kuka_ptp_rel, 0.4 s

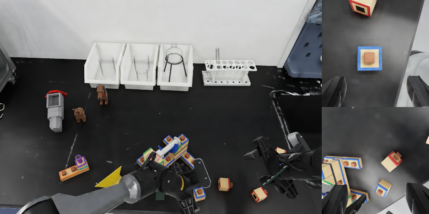R joints -1 78 -58 25 58 41, 295 -224 175, 36 34 -87, -67 -56 -49, 56. L joints -48 109 -69 -26 34 43, 255 -57 59, 13 -46 -88, -96 -29 1, 62. Camera -1 24 766, 65 3 -76, 5 -100 0

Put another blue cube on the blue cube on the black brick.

R: GRIP(56.2)
L: PTP_REL {A1 -0.05, A2 3.25, A3 -1.62, A4 -2.06, A5 -1.35, A6 1.91}
L: GRIP(61.7)
